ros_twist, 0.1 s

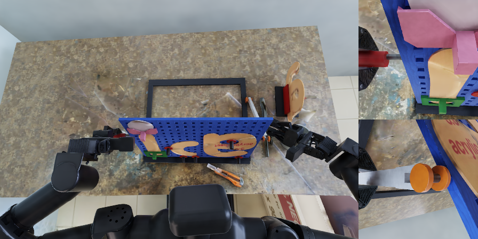R 402 -296 175, 54 71 -46, 66 -1 75, 20. L 330 324 280, 34 -1 -94, -94 2 -34, 22. Camera 145 -14 1127, 28 9 -95, 1 -100 -9

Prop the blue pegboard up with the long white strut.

right_twist: {linear: {x: 0.000, y: 0.000, z: 0.000}, angular: {x: 0.00, y: 0.00, z: 0.00}}
right_gripper: {position: 0.000}
left_twist: {linear: {x: 0.009, y: 0.000, z: -0.001}, angular: {x: 0.00, y: 0.00, z: 0.00}}
left_gripper: {position: 0.000}
